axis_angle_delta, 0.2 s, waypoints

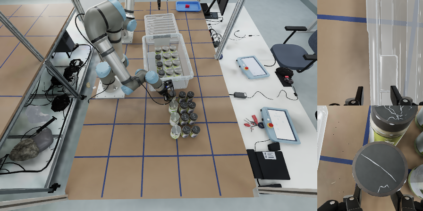R 499 -523 53, 40 6 -91, 15 -99 0, 46. L 432 801 97, 0 -1 -100, 9 -100 1, 44. Camera 427 -1133 997, -1 50 -87, 100 -1 -2

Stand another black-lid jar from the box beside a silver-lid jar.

right position: -1.1 -0.1 0.6; rotation: -0.49 0.84 -0.23 0.6; gripper: 4.6
left position: 0.0 0.0 0.0; rotation: 0.84 0.21 -0.51 0.6; gripper: 4.4
